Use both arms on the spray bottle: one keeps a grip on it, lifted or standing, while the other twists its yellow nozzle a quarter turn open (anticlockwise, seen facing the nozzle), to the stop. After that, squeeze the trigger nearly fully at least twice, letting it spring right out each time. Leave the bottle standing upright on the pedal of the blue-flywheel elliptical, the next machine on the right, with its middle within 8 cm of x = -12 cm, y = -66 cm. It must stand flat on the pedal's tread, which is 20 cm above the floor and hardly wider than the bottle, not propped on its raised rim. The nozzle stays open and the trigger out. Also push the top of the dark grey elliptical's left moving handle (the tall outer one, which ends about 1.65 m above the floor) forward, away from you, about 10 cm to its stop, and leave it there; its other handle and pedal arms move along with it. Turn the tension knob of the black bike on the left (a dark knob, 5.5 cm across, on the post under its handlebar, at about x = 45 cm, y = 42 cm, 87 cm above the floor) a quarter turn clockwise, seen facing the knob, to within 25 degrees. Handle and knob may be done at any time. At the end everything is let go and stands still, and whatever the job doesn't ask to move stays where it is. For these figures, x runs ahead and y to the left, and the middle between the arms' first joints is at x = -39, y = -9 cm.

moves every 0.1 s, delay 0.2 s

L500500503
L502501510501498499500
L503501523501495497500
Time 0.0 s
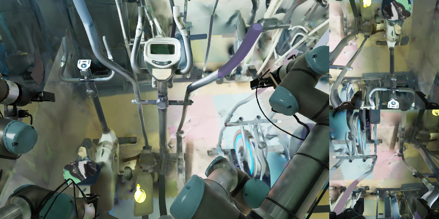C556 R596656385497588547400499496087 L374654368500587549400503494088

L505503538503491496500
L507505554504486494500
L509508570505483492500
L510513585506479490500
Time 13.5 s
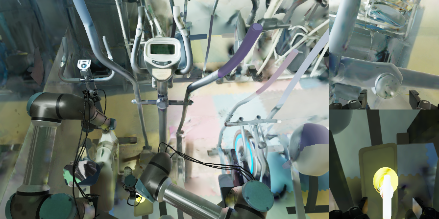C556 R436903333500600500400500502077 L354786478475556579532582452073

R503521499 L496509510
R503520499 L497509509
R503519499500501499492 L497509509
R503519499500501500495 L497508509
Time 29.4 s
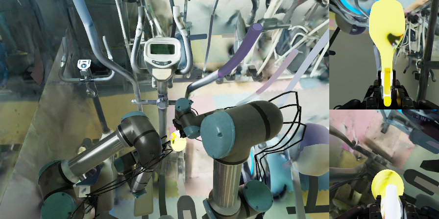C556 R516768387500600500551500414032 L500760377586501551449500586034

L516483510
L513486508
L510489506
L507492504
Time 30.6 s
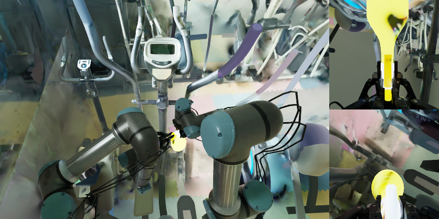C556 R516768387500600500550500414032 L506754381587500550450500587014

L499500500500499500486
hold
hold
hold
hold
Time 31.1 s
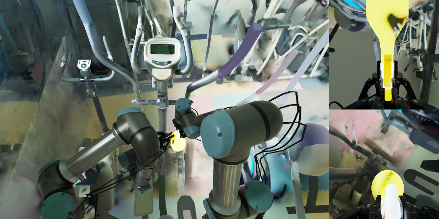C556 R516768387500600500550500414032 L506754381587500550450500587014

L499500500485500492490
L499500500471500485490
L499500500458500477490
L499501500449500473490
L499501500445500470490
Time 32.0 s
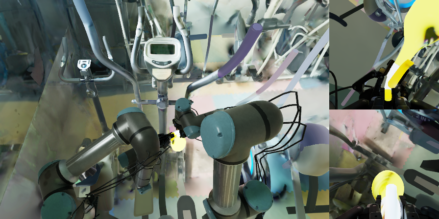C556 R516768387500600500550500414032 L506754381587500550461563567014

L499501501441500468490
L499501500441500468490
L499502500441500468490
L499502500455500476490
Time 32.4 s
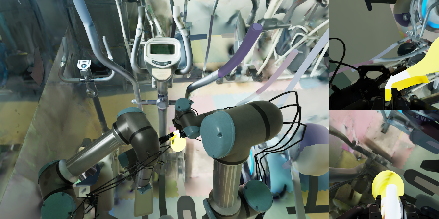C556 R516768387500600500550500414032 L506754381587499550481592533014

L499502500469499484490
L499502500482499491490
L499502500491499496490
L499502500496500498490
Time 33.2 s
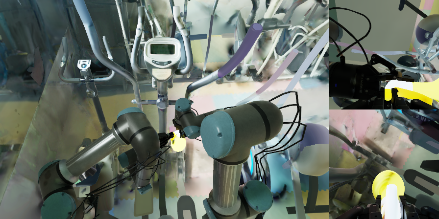C556 R516768387500600500550500414032 L505753381586499550507599490014

L499502500499500501515
L499502500499499501515
L499502500499499501515
L499502500499499501515
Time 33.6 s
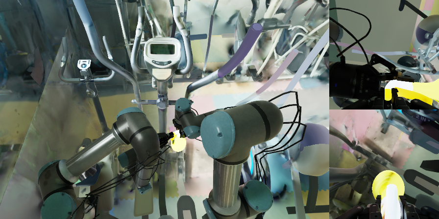C556 R516768387500600500550500414032 L505753381587499550507599490014

L499502500499500500514
L500501499
hold
hold
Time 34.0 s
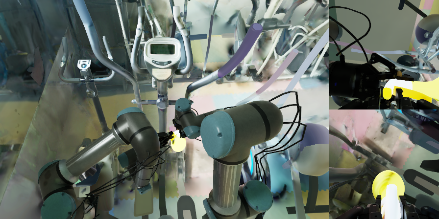C556 R516768387500600500550500414032 L505754381586500551506599490029

hold
hold
hold
hold
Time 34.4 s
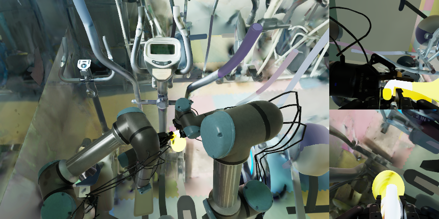C556 R516768387500600500550500414032 L505754381587500550507599489029

L496501497504499502500
L492501495507499504500
L488503493510499506493
L487506492511500506493
L489510494509500505481
L492514495506500504481
L494517497503500502477
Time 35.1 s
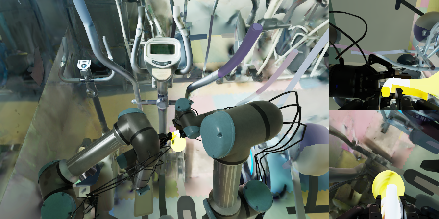C556 R516768387500600500550500414032 L503755379586500551502600497025

L496518498502500501480
L498519499501500500485
L499519499500500500490
L500515500500500500494
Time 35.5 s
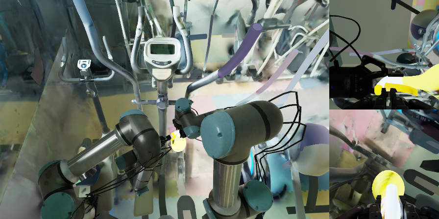C556 R516768387500600500551500414032 L501759378586500551500600500006

L500514500
L500513500
L500512500
L501512501
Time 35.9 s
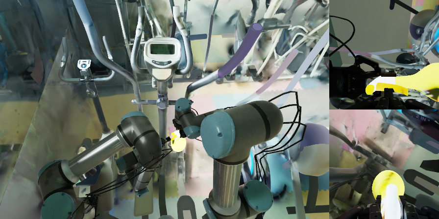C556 R516768387500600500551500414032 L501762378586500551500600500001

L503511501
L504510502
L504508502
L505506502
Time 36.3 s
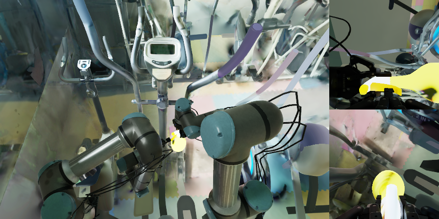C556 R516768387500600500551500414032 L501766379586500551501600500001

L505504503
L506502503
L506501503
L506501503
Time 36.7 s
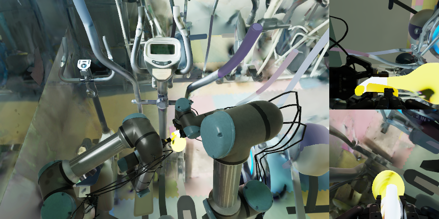C556 R516768387500600500551500414032 L502767379586500551501600500001

L506500503
L505500502
L505499502
L504499502
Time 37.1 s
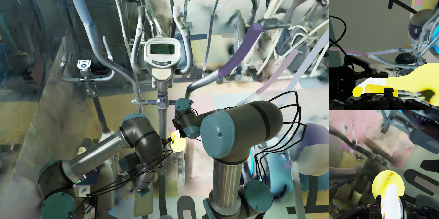C556 R516768387500600500551500414032 L503767380586500551500600500001

L505499502
L505498502
L505498502
L505498502
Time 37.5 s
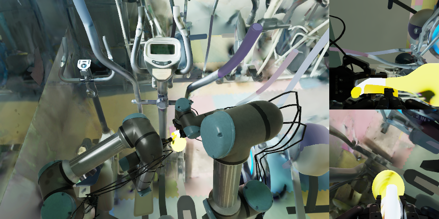C556 R516768387500600500551500414032 L504768380586500551500600500001

L505498503
L505498503
L505498503
L505498502
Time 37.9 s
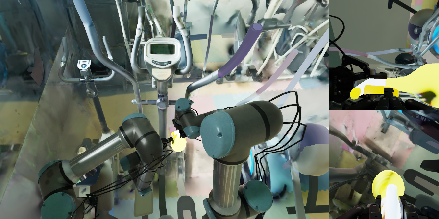C556 R516768387500600500551500414032 L505768381586500551500600500001

L504498502
L503498501
L502497501
L502497501
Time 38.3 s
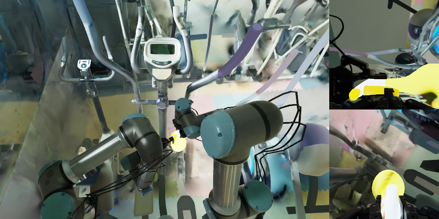C556 R516768387500600500551500414032 L506768381586500551500600500001

L501497501
L501498500
hold
hold
hold
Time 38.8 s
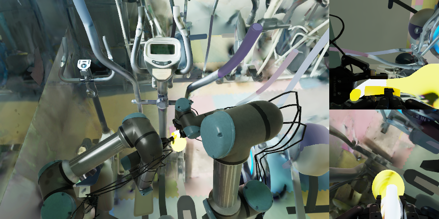C556 R516768387500600500551500414032 L506767381586500551500600500001

hold
L501500500
L502500501
L502500501
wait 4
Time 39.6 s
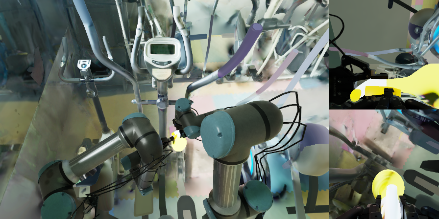C556 R517768387500600500550500414032 L507767382586500551500600500001

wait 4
L496500498
L492500495
L489500494
L486500492
L486502492
L486503492
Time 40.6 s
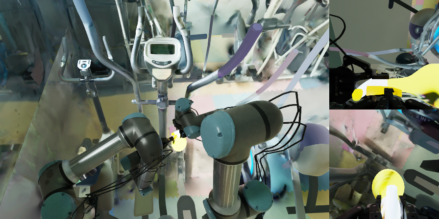C556 R516768387500600500550500414032 L505767381586499551501600500001

L488503493
L491503495
L494503497
L498502499
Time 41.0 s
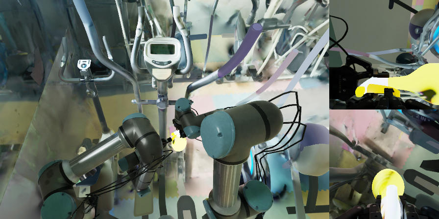C556 R516768387500600500551500414032 L503767379586499551501600500001

L501502501
L503502502
L505502503
L506502503
L506501503
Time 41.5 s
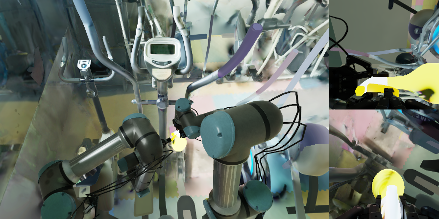C556 R516768387500600500551500414032 L502767379586500551500600500001

L506500503
L506500503
L505500503
L505500503
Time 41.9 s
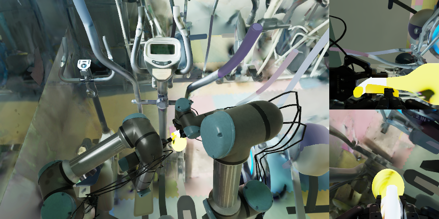C556 R516768387500600500551500414032 L503767380586500551500600500001

L505500503
L505499502
L505499502
L504499502
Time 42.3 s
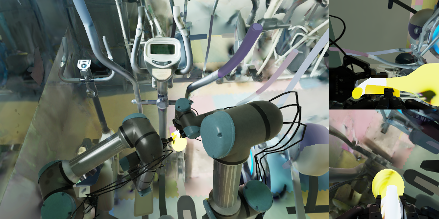C556 R516768387500600500551500414032 L505767380586500551500600500001

L504499502
L504500502
L504500502
L505500503
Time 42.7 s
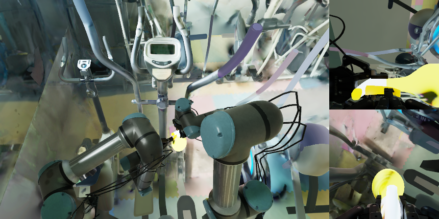C556 R516768387500600500551500414032 L505767381586500551500600500001

L504499502
L503499502
L502499501
hold
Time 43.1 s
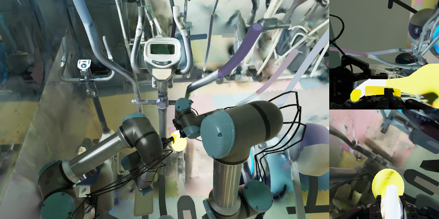C556 R516768387500600500551500414032 L506767381586500551500600500001

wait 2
L494494496
L486488492
L474476486
L464466481
L455453489501498500500
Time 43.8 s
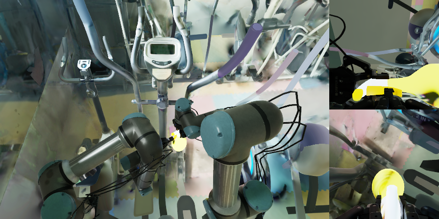C556 R516768387500600500550500414032 L504766380586500551500600500001

L448443498501495500500
L444436510501492499500
L442432519502490499500
L455448518501492499500
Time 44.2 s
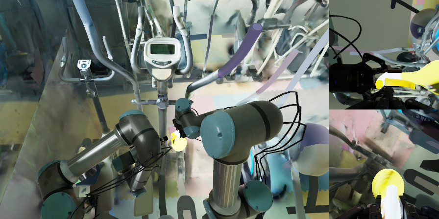C556 R516768387500600500550500414032 L495756378585500552500600500001

L455447523501491499500
L454447526501490499500
L450442530502489499500
L446437534502488499500
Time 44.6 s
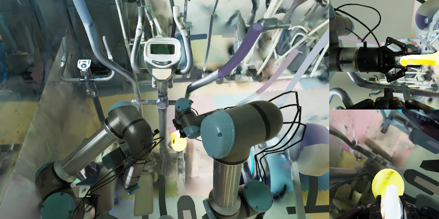C556 R516768387500600500550500414032 L483742382581498558501600501001

L444435536502488499500
L457450528502491499500
L456449528501490499500
L455448529501490499500
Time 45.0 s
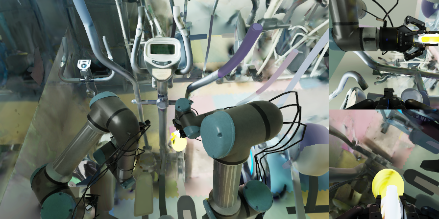C556 R516768387500600500550500414032 L471727389575497566502600503001

L451442532501489499500
L448437536502488499500
L446433538502487499500
L459448529502490499500
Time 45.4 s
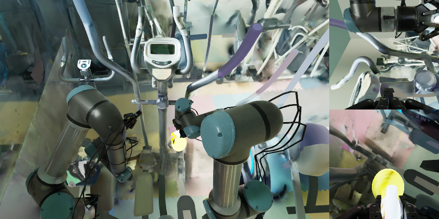C556 R516768387500600500550500414032 L458713397568495573503600504001

L459447529502490499500
L459445530501490499500
L457439535501489499500
L454433538502488499500
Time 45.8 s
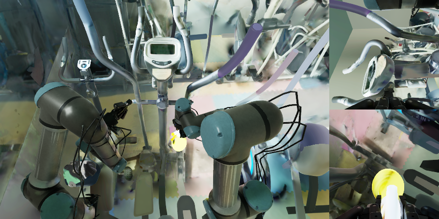C556 R516768387500600500551500414032 L447699405561493579503600506001

L454429541502487499500
L464445531502490499500
L465443532502490499500
L465441533501489499500
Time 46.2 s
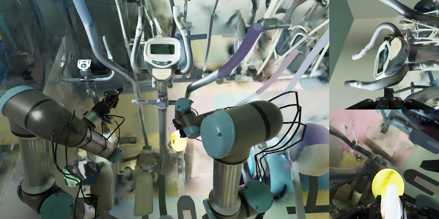C556 R516768387500600500551500414032 L437683414553492584503600508001

L463435537501488499500
L461429541502488499500
L470444532501490499500
L470442533502490499500
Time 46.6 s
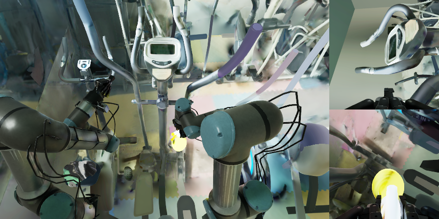C556 R516768387500600500551500414032 L429671421547491588503600509001

L470440534502490499500
L467434538502489499500
L465428542502488499500
L472443532501490499500
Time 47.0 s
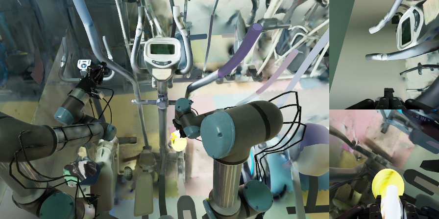C556 R516768387500600500551500414032 L421655430538489592503599511001

L471441533501490499500
L470439534501490499500
L468433538502489499500
L468433538502489499500
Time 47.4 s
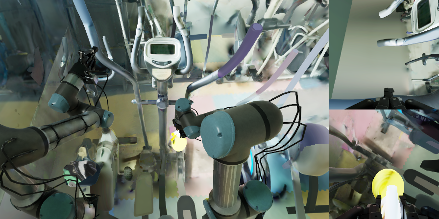C556 R516768387500600500551500414032 L413640438530487595503599512001

L469436537502489499500
L473445531501490499500
L477453526501492499500
L484467518501494499500
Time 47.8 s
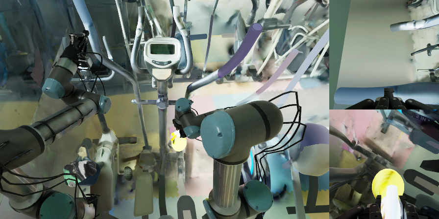C556 R516768387500600500551500414032 L406625447521486597503599514001

L489479511501496499500
L494488506
L497495504
L498498503
